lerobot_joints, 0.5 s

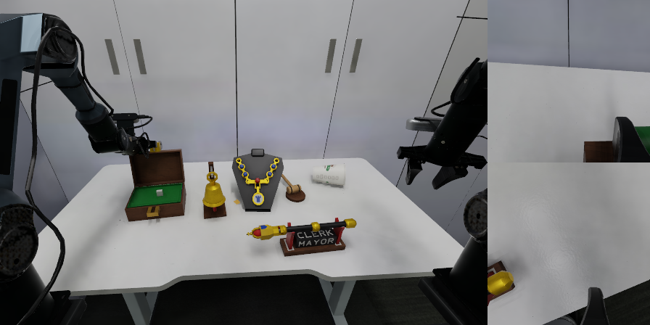R joints -23 81 -32 3 29 -3, 232 -397 221, 23 -9 -97, -36 -93 0, 48. L joints 2 128 -63 -5 -34 3, 539 346 181, 87 10 -49, 11 -99 0, 24. Camera -175 34 505, 87 -5 -48, -6 -100 0
{"right_j1.pos": -23.5, "right_j2.pos": 80.6, "right_j3.pos": -31.6, "right_j4.pos": 3.1, "right_j5.pos": 29.3, "right_j6.pos": -3.4, "right_grip.pos": 48, "left_j1.pos": 2.5, "left_j2.pos": 127.8, "left_j3.pos": -62.9, "left_j4.pos": -5.3, "left_j5.pos": -34.0, "left_j6.pos": 3.3, "left_grip.pos": 24}

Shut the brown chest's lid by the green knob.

{"right_j1.pos": -23.5, "right_j2.pos": 80.6, "right_j3.pos": -31.6, "right_j4.pos": 3.1, "right_j5.pos": 29.3, "right_j6.pos": -3.4, "right_grip.pos": 48, "left_j1.pos": 1.8, "left_j2.pos": 118.3, "left_j3.pos": -48.2, "left_j4.pos": -6.2, "left_j5.pos": -32.8, "left_j6.pos": 3.5, "left_grip.pos": 0}
